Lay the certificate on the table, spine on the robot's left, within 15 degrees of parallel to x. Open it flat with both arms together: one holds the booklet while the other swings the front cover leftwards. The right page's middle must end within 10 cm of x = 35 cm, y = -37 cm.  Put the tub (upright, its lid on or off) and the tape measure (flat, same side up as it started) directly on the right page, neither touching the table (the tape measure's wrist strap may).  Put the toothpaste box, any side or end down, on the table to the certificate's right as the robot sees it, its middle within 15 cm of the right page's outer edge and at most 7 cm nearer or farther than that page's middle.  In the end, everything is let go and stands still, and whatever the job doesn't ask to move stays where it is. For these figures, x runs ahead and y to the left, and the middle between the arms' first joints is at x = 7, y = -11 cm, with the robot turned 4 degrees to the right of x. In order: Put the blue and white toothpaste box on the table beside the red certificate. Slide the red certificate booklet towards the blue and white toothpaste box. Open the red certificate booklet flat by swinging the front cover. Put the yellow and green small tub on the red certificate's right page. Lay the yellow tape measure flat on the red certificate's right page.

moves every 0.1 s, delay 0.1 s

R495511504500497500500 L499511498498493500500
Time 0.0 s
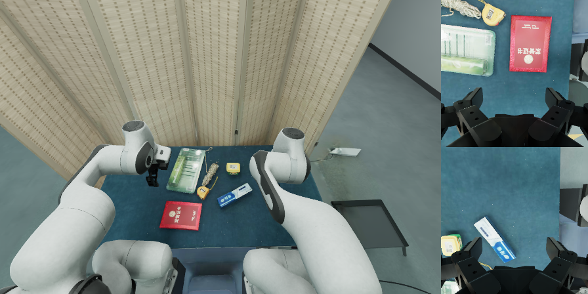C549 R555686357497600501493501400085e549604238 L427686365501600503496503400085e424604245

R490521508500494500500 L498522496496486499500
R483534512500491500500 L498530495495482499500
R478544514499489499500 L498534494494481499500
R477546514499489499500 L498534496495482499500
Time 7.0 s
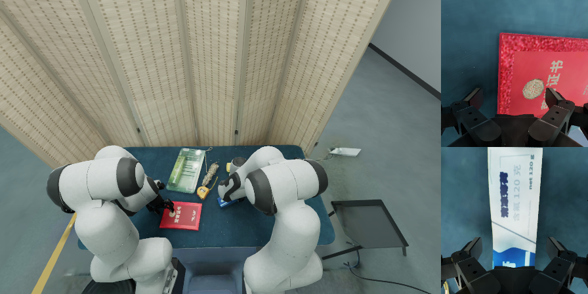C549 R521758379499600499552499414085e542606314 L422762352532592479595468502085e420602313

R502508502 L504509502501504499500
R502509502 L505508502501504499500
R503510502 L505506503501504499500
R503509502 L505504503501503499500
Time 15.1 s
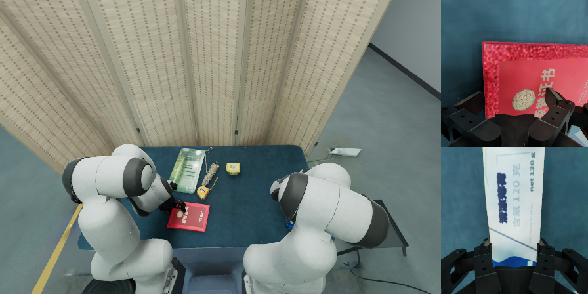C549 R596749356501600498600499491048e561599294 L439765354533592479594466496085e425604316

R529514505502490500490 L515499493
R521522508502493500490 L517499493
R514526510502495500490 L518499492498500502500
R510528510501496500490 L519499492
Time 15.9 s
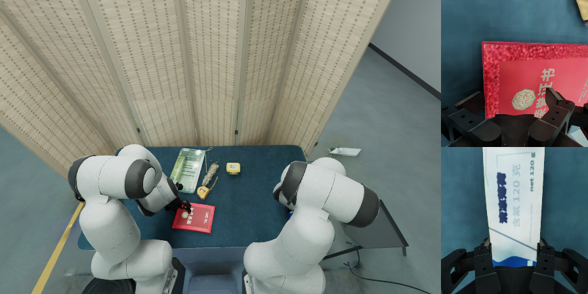C549 R603761354500600497600500500048e566604306 L447764353533592478594466494085e428604316

R508502512502497500490 L519499494
R508499512503498500490 L520499494499501502500
R507500512502498500536 L520499494
R507500512502497500536 L520499494
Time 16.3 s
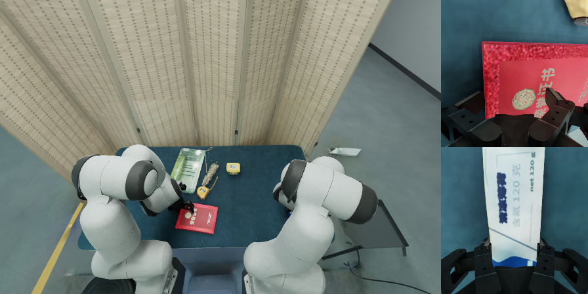C549 R603761354500600498600500500048e566604308 L451764352532592478594466492085e430604316

R506500512502497500536 L520499495
R506500512502497500529 L520500495499500502500
R506489511502497500520 L520500496
R505478510502497500511 L521500496499500501500
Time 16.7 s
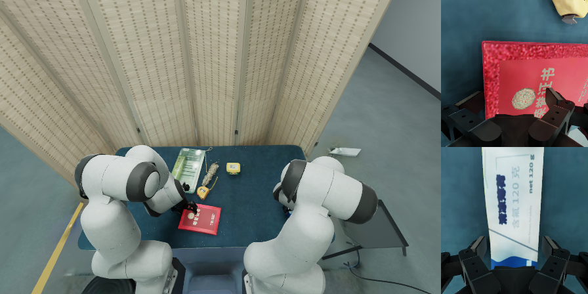C549 R603761355501600498600499500078e566604307 L455764352531592478594466491085e431604316

R505463510502497500500 L521500496
R503451508 L520500496499500501500
R501452507 L517500497
R496459508502503501500 L517500497
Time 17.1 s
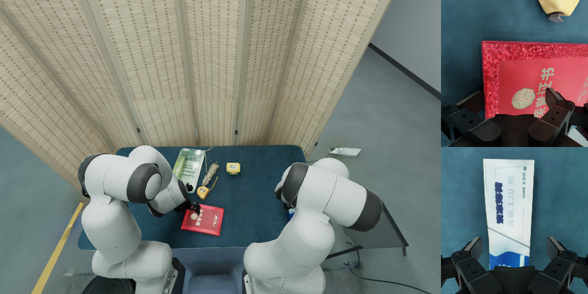C549 R605755356502600499600498502085e565602302 L459764351531592477593466490085e432604316

R493468508501506501500 L518500497499500502500
R490480507501513501500 L520501497
R490488508501518500500 L521501497499501501500
R490494509501522500500 L522501498
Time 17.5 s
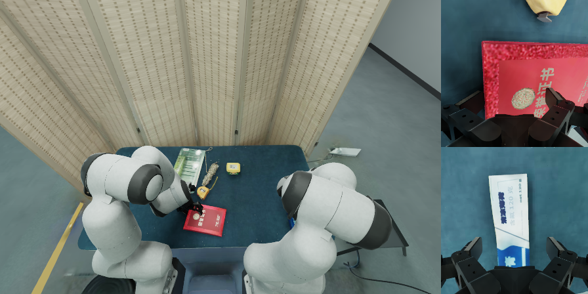C549 R604747358501600501600499492085e562599294 L463764351531592477593466489085e434604316

R490498511501523499500 L522501499
R490500514501524499500 L522500500499500501500
R491502516502524498500 L522500501499500502500
R491504517502524498500 L522500501500501502500
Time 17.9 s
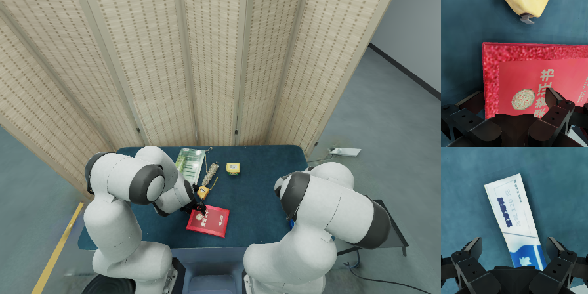C549 R601747360502600500594499467085e561599294 L467764351531592476593466488085e435604317

R492506518502524498500 L521501501
R492508518502524498500 L521501500499502502500
R492508519502524497500 L520501501
R492508520502525497500 L520501501499502502500
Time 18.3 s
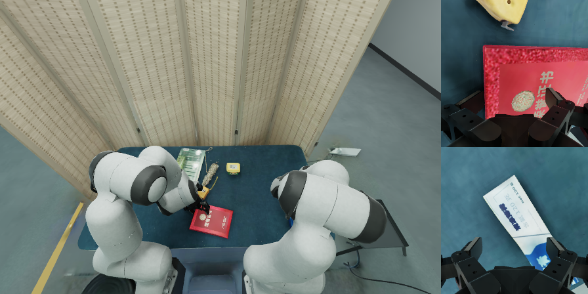C549 R597748362503600501582498443085e561599296 L472764352530592476593466486085e437605317

R492508521503525497500 L520501501
R493508522503525497500 L520501500499503502500
R494508522502524497500 L520501500499503502500
R495508522502524498500 L520501500499503502500
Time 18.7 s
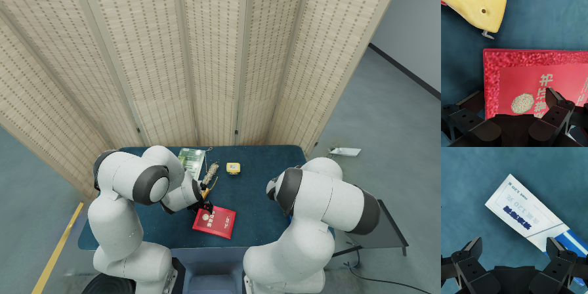C549 R593751365505600502563498423085e560600300 L477764353530592475593466484085e438606318

R497508522502525498500 L519501500499503502500
R498507522502523497500 L518501499
R500507520502521497500 L515501499e511502500
R500506519502517497500 L513501499
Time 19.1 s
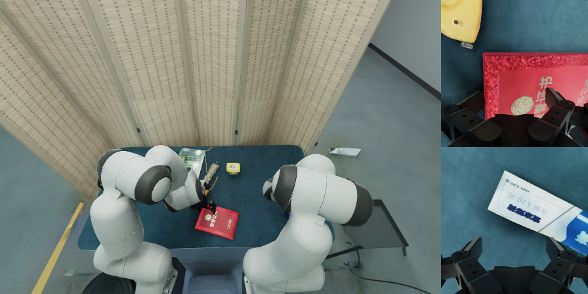C549 R589753369507600501538498408085e559602304 L481764353529592475592466482085e440606319

R501505518502515498500 L510500498
R501505518502515498500 L507500498
R501505518502514498500 L505500499
R501504517502512498500 L503500499
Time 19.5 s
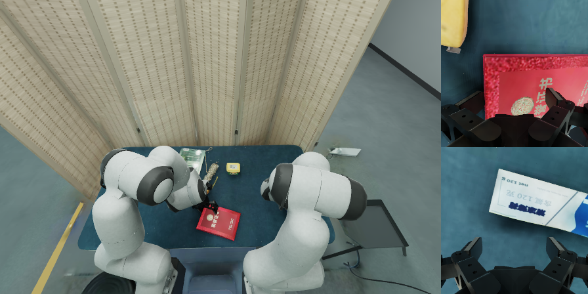C549 R588755371508600501522499402085e558603307 L483764353528592475592466481085e441607319

R502503515501507498500 L503500499
R504502513501503498500 L503500499
R505500512 L503500499
R506500511 L503500499
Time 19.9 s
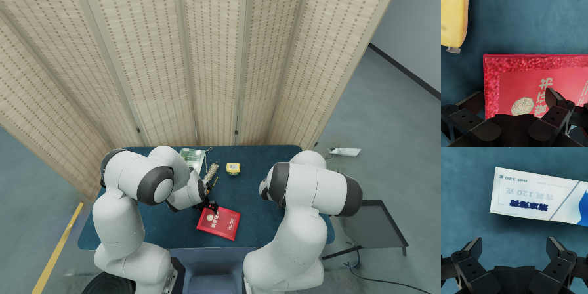C549 R587755372509600500516499401085e557603308 L483764353528592474592467481085e441607319

R506499511 L503499498
R505499511 L503499498
R505500511 L502499498
R504500511 L500499498
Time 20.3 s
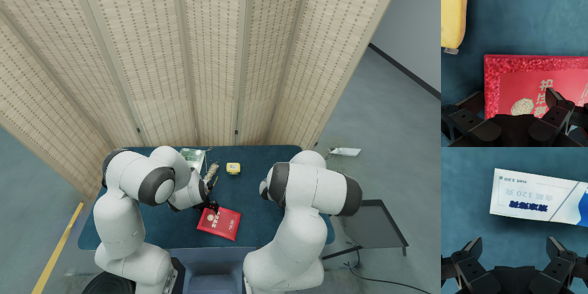C549 R587755372509600500515499401085e557603308 L484764353528593475593467482085e442607319

R504500511 L500499498
R504500511 L500499498
R505500511 L500499498
R505499511 L500499498
R504500510 L500499498
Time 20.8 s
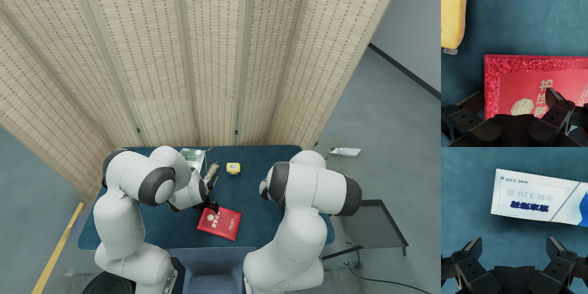C549 R587755372509600501515499401085e557603308 L484764353528593475593467482085e442607319

R503500508 L500499498
R503500507 L500499498
R503500507
R503500507
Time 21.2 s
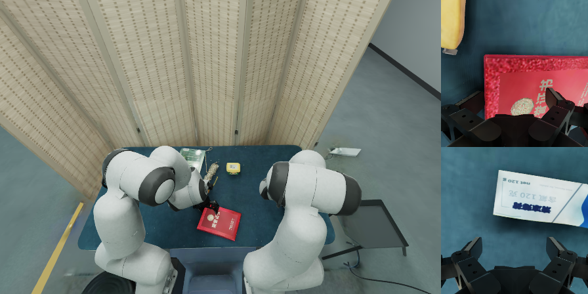C549 R588755373510600501515499401085e557604309 L484764353527593474593468482085e442607319

R503500507
R503500506
R502500504
hold
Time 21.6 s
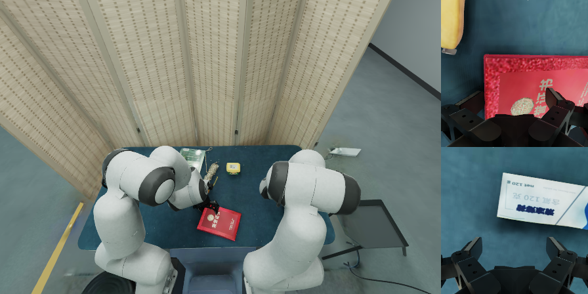C549 R588755375510599501516500401085e557604309 L484764353527592474593467482085e442607319

hold
hold
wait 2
R492500499 L502500499500502500500
R486500499 L506500499500503500500
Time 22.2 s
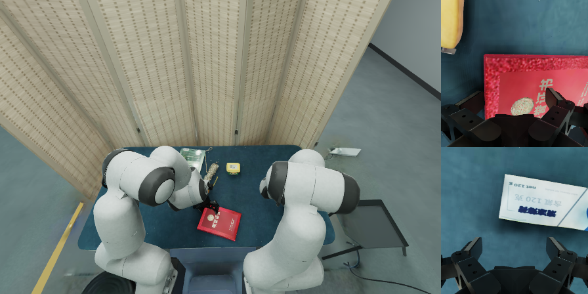C549 R588755375510599501516500401085e557604310 L484764353527592473593467481085e442607319

R480500499 L509500499500505500500
R476500497 L513500500500505500500
R482500496 L516500502501505499500
R489499495 L517501504501505499500
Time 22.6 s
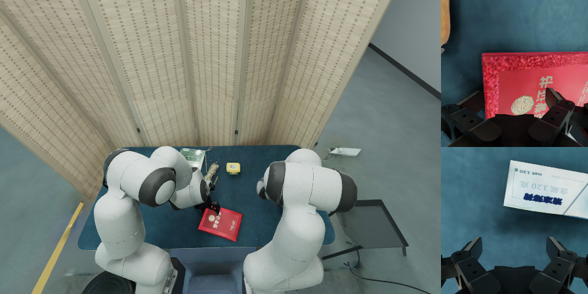C549 R583756376511599501517499401085e555604310 L486764352526592472592468478085e443607319

R496498494 L518502505501504499500
R499498494 L518502506500504499500
R500497495 L519503507500504499500
R499497495 L519503507500504499500
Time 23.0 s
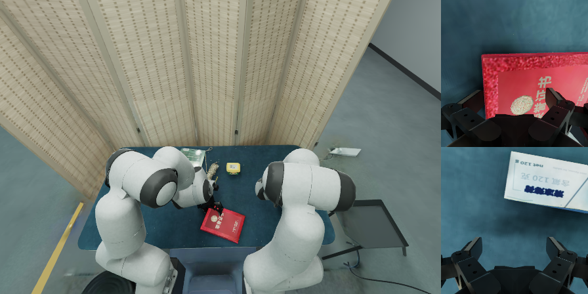C549 R582756376511599501517499401085e555604310 L490763352524592471591467473085e444607319

R498497495 L519504507500503499500
R498497495 L519504507501503499500
R498497495 L519504507501504499500
R498497495 L520504506501504500500
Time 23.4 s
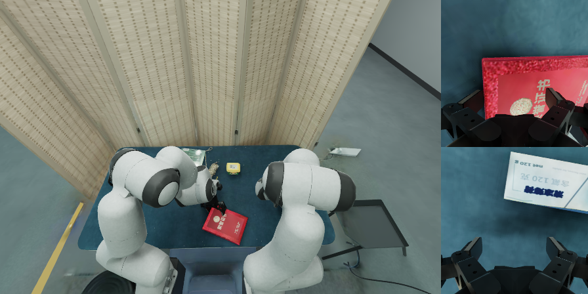C549 R582756376511599501517499401085e555604310 L495763352524592470590467470085e446608320

R498497495 L520504506500504500500
R498497496 L520504506500504499500
R498497497 L519504506500504499500
R499497498 L519505506500504499500
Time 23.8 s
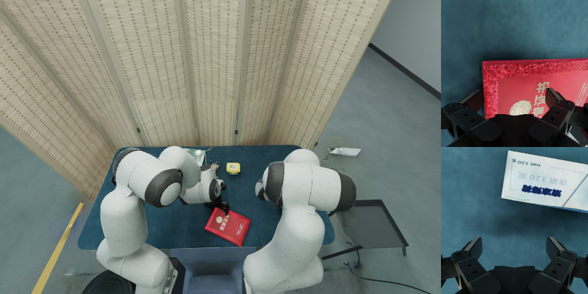C549 R582756375511599501516499401085e555604310 L499763353522592469588468466085e447609320

R499497499 L519505506501504499500
R500498499 L520505506501504499500
R500498500 L520504505501504499500
R500498500 L520504505500504499500
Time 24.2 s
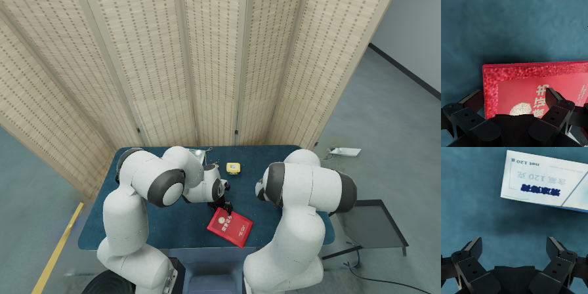C549 R582756374511599501516499401085e555604309 L503763353521593468587468463085e449610321

R500498500 L519504505500504499500
R500498500 L519504506500504499500
R500498500 L518505506500504499500
R500498499 L517505505501504499500
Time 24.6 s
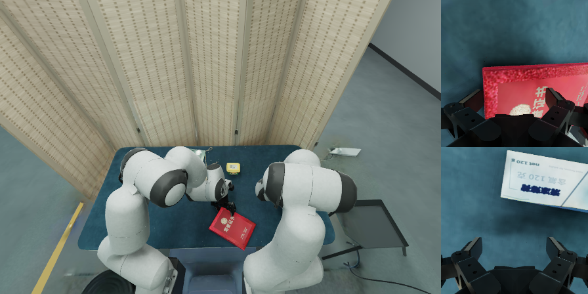C549 R582756375510599501516500401085e555604309 L508763352519592467585467458085e451611322

L513505506
L509505506
L505495507
L502485508
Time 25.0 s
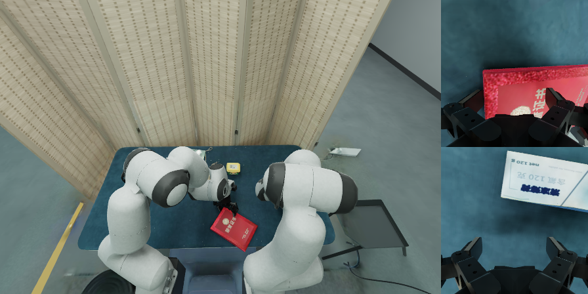C549 R582755374510599502516500401085e555603309 L510763352518592467584467456085e452612322

L499474499502500498500
L496465489504500497500
L494469488504500497500
L491477474506499496500
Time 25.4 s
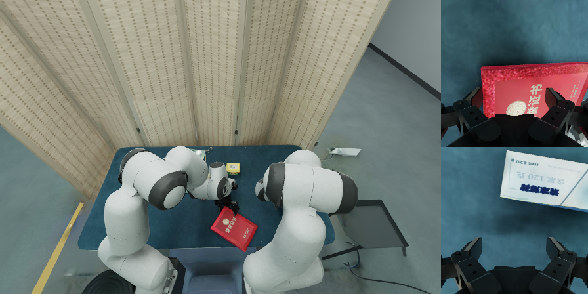C549 R581755374510599502516500401085e555603309 L511758351519592467583467455085e450609318

L490486464507499496500
L489493458509499495500
L487497456511500494500
L486498456513500494500
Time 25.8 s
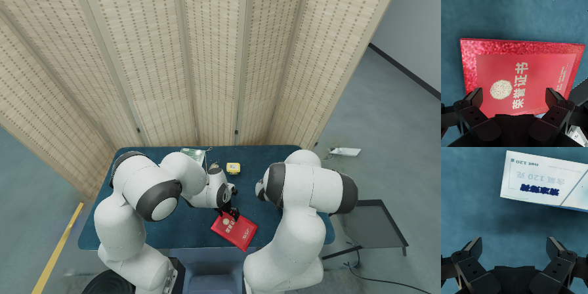C549 R582755374510599502516500401085e555603309 L511755340523592469583465456085e449605311

L484498459513501495500
L484497463513501496500
L484496468513501496500
L485496475512501496500
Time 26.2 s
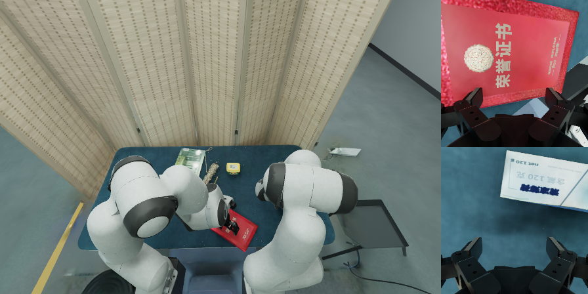C549 R582755374510599502516500401085e555603309 L510757325528593475581464454085e449602303

L486496482511501497500
L488496489510501498500
L489496494509501499500
L490497496508501499500
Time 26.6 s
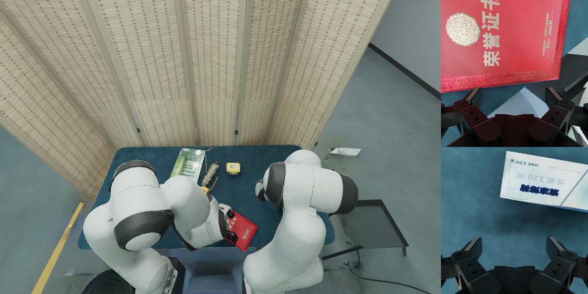C549 R582755374510599501516500401085e555603309 L509757315531593481580464452085e450601298

L491497497507501499500
L491497498507501499500
L491497498507501500500
L491497498507501500500
